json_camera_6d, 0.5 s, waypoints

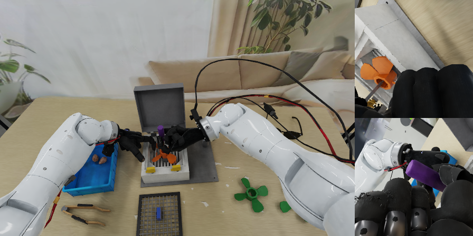R -52 65 689, -72 -13 68, 62 -57 54, 17, tips -9 -118 221, -9 -153 193, -1 -115 125, 6 -114 112, 16 -123 108. L -134 149 748, 56 83 4, 33 -27 91, 78, tips -42 95 208, -20 195 203, 0 121 121, 2 119 99, 18 123 95. Camera 721, -5 -67 -74
{"right": {"position": [-0.052, 0.065, 0.689], "rotation": [-0.318, -0.810, -0.492, 0.617, -0.571, 0.541], "gripper": 0.017, "thumb": [-0.009, -0.118, 0.221], "index": [-0.009, -0.153, 0.193], "middle": [-0.001, -0.115, 0.125], "ring": [0.006, -0.114, 0.112], "little": [0.016, -0.123, 0.108]}, "left": {"position": [-0.134, 0.149, 0.748], "rotation": [-0.758, 0.497, 0.423, 0.328, -0.270, 0.905], "gripper": 0.078, "thumb": [-0.042, 0.095, 0.208], "index": [-0.020, 0.195, 0.203], "middle": [0.000, 0.121, 0.121], "ring": [0.002, 0.119, 0.099], "little": [0.018, 0.123, 0.095]}}

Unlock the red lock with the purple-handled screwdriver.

{"right": {"position": [-0.053, 0.063, 0.689], "rotation": [-0.334, -0.792, -0.510, 0.584, -0.599, 0.548], "gripper": 0.000, "thumb": [-0.010, -0.118, 0.221], "index": [-0.009, -0.153, 0.193], "middle": [-0.001, -0.115, 0.125], "ring": [0.006, -0.114, 0.112], "little": [0.015, -0.123, 0.108]}, "left": {"position": [-0.125, 0.140, 0.755], "rotation": [-0.757, 0.496, 0.426, 0.330, -0.273, 0.904], "gripper": 0.080, "thumb": [-0.042, 0.095, 0.208], "index": [-0.019, 0.194, 0.203], "middle": [0.000, 0.121, 0.121], "ring": [0.002, 0.119, 0.099], "little": [0.018, 0.123, 0.095]}}
